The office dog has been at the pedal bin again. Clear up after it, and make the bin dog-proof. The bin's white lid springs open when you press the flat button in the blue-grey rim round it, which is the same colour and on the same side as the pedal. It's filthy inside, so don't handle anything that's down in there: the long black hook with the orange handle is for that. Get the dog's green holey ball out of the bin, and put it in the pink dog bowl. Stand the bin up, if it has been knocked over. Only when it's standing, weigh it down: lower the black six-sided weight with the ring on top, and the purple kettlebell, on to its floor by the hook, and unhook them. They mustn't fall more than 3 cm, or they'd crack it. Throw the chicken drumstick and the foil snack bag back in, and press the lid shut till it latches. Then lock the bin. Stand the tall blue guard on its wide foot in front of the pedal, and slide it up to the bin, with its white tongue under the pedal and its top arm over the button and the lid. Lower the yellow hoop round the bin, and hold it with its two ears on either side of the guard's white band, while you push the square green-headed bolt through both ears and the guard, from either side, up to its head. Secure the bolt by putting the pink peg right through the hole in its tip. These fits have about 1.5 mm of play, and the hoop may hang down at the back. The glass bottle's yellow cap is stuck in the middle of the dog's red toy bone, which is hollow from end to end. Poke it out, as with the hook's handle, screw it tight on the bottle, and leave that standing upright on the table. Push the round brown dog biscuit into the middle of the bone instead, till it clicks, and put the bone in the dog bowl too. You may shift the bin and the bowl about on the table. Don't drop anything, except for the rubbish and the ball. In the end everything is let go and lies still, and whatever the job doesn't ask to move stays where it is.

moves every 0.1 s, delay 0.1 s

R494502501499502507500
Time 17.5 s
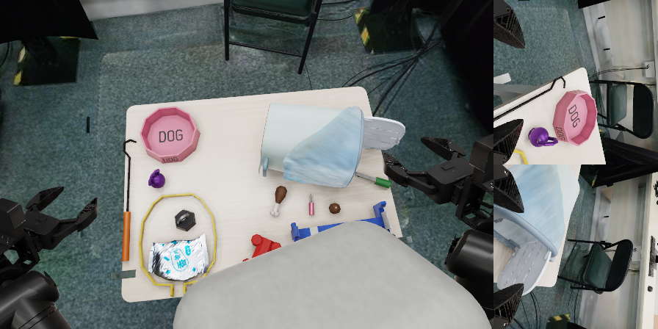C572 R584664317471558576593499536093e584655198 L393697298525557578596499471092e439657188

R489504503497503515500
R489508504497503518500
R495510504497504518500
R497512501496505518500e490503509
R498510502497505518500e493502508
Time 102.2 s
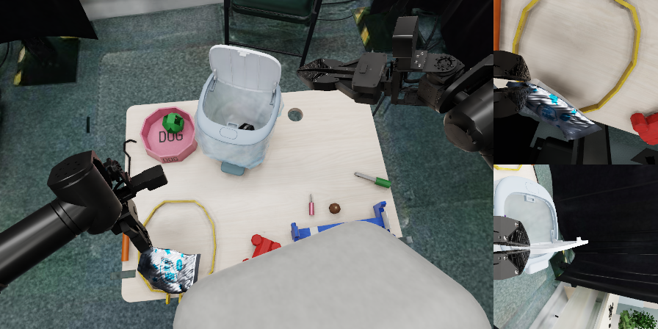C572 R526643350414538536538499592001e623621253 L437708260526582449538443428005e391619231

R493499528
R479499525
R474499521e473509524
R485499512e483507514
R486498505
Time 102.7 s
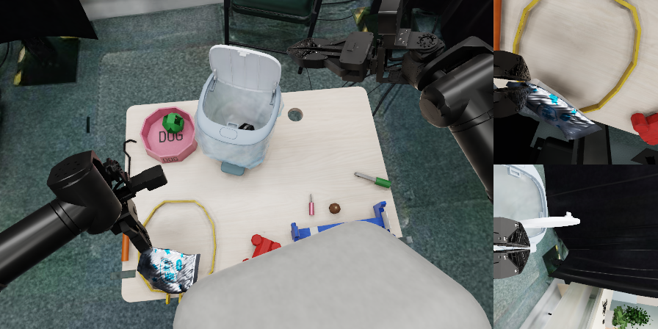C572 R520643363414535537539499592000e613625262 L437708260526582449538443428005e390619231

R485498505
R483499504
R487500504
R490500503
R491500502
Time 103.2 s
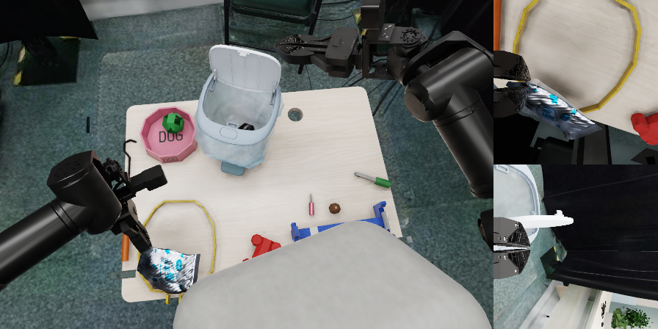C572 R513642365413534536538500592000e608627265 L437708260526582449538443428005e390618231

R493500502 Le498495502
R494500502 Le498495502
R494500502
R494501502
R494501502
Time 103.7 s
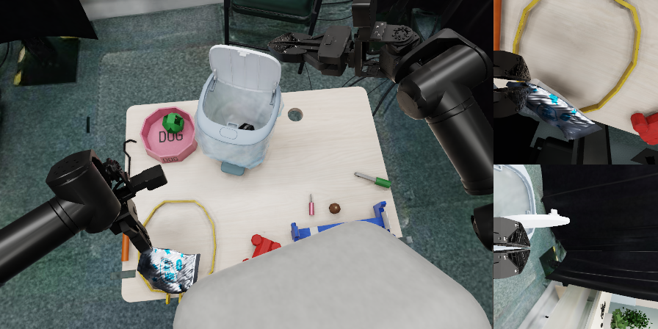C572 R510642366413534536538499592000e606627267 L437708260526582449538443428005e390617232

R497500501
hold
hold
hold
L502487507506504496496
L504474514511509493496
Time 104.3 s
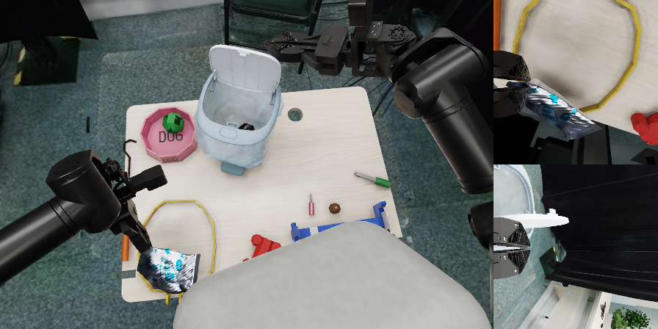C572 R509643366413534536538500592000e605627268 L437707260526582450537443427005e390616231

L504467518514511492496
L505467518514511492496
L506467519513511491496
L507468520513511491496
L507468521513510491496
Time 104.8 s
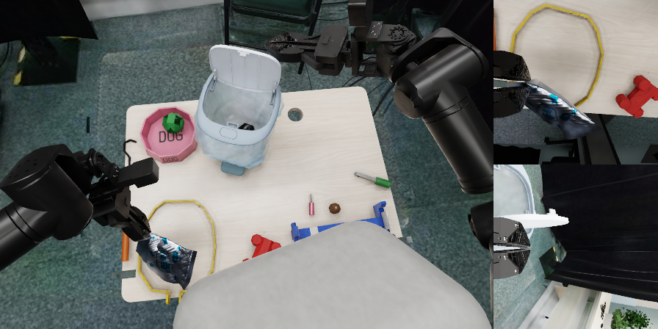C572 R509643366413534536538500592000e605627268 L440692269530588464514458410005e384607225

L508468521513510491496
L508468522513510491496
L509469522513510491496
L509468523514510491496
L509468523514511492496
